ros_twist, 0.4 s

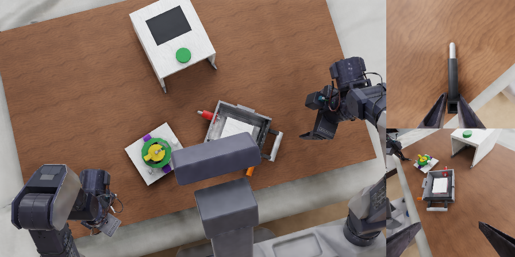R 252 -288 190, 9 38 -92, 82 -55 -14, 93. L 161 290 41, -10 11 -99, -74 -67 0, 15. Camera 136 39 1342, 15 -4 -99, -28 -96 0

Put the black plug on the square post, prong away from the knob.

right_twist: {linear: {x: 0.005, y: 0.018, z: 0.001}, angular: {x: 0.20, y: -0.03, z: -0.04}}
right_gripper: {position: 0.091}
left_twist: {linear: {x: -0.002, y: 0.000, z: 0.044}, angular: {x: -0.02, y: -0.01, z: 0.00}}
left_gripper: {position: 0.000}
